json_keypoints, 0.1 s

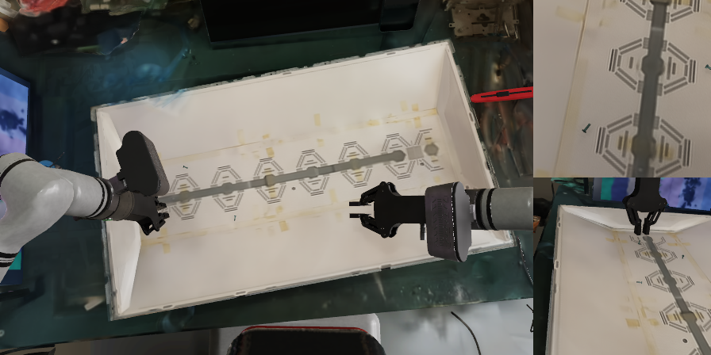R 278 -102 108, 11 75 -66, 99 0 16, 13. L 284 251 65, 7 -19 -98, -94 -33 0, 13. Camera 152 14 867, 24 5 -97, 0 -100 -5
{"right": {"points": [264.8, -191.6, 186.8, 261.7, -101.9, 105.5, 294.2, -102.0, 110.9]}, "left": {"points": [276.0, 272.9, 182.2, 268.7, 245.3, 64.5, 299.5, 256.2, 64.5]}}

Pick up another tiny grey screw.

{"right": {"points": [264.8, -191.5, 187.0, 261.7, -101.9, 105.5, 294.2, -101.9, 110.9]}, "left": {"points": [292.1, 271.7, 202.2, 282.8, 249.9, 83.4, 315.1, 257.5, 84.1]}}
